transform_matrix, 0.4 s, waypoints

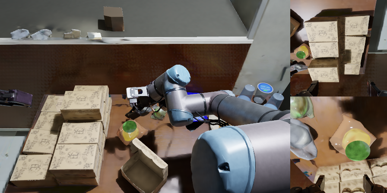R 591 81 136, 17 60 -78, -96 27 0, 72. L 374 360 425, 50 -2 -87, 2 100 -1, 88. Camera -1 3 862, 68 2 -74, 1 -100 -1
right matrix: -0.213 -0.962 0.174 0.591 -0.754 0.274 0.597 0.081 -0.622 -0.004 -0.783 0.136; gripper: 0.072
left matrix: -0.866 0.021 0.500 0.374 0.013 1.000 -0.020 0.360 -0.500 -0.011 -0.866 0.425; gripper: 0.088

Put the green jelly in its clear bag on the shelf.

right matrix: -0.133 -0.985 0.109 0.547 -0.754 0.172 0.634 0.075 -0.644 0.002 -0.765 0.103
